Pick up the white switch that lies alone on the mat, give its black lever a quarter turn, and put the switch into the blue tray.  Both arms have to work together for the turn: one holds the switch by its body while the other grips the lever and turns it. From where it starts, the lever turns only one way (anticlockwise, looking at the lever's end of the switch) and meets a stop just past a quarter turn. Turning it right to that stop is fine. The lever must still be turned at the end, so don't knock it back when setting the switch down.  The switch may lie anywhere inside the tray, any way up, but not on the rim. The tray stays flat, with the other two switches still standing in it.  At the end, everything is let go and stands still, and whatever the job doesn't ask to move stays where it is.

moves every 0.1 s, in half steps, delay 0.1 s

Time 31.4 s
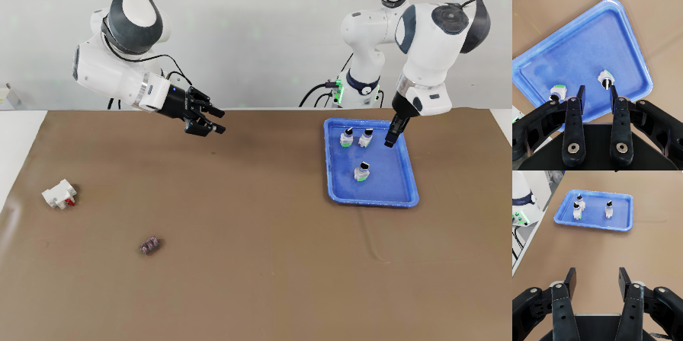C554 R482660401580560508510500401054e408576505 L593675399501600500446501416035e600579515

hold
hold
hold
hold
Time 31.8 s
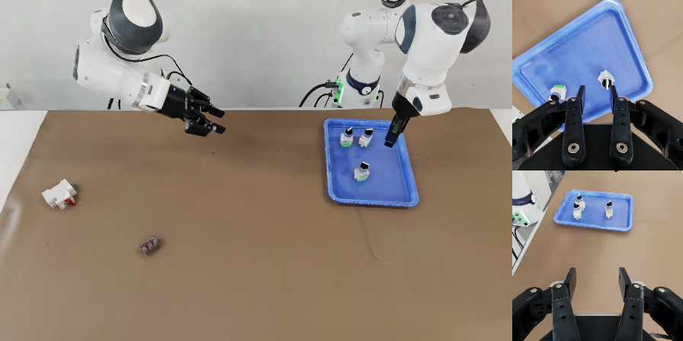C554 R482660401580560508510500401054e408576505 L593675399501600500446501416035e600579515

hold
hold
hold
hold
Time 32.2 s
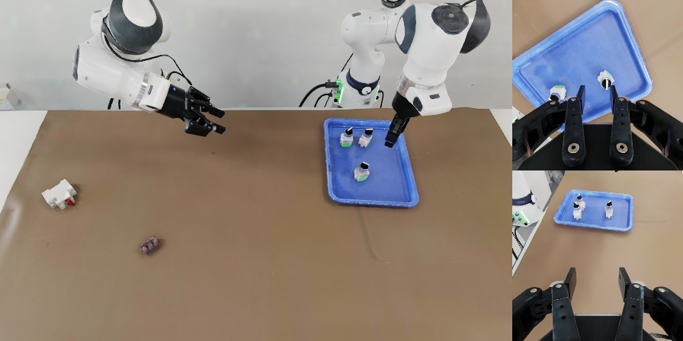C554 R482660401580560508510500401054e408576505 L593675398501600500446500416035e600579515

hold
hold
hold
hold
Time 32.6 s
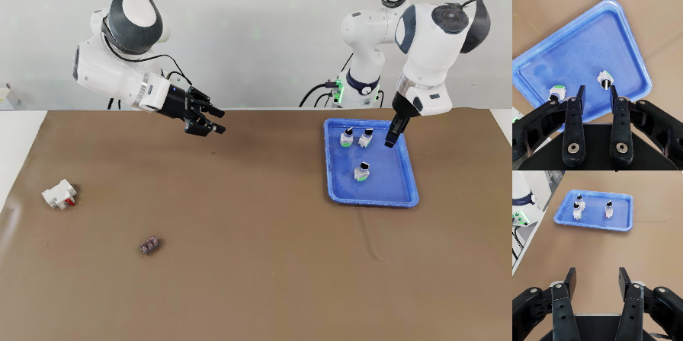C554 R482660401580560508510500401054e408576505 L593675398501600500446500416035e600579515

done
